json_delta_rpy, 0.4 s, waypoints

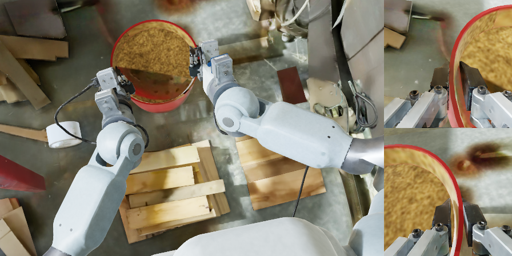R 578 -56 211, 77 17 -61, 11 -99 -13, 13. L 560 158 214, 79 1 -61, 11 -99 12, 13. Camera 111 43 1440, 20 -4 -98, -20 -98 0

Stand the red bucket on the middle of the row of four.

{"right": {"position": {"x": -93.9, "y": -125.3, "z": 2.5}, "rotation": {"roll": 0.0, "pitch": -0.3, "yaw": -16.2}, "grip": 0.00}, "left": {"position": {"x": -36.3, "y": -126.9, "z": 0.7}, "rotation": {"roll": 0.0, "pitch": -0.1, "yaw": -16.4}, "grip": 0.00}}
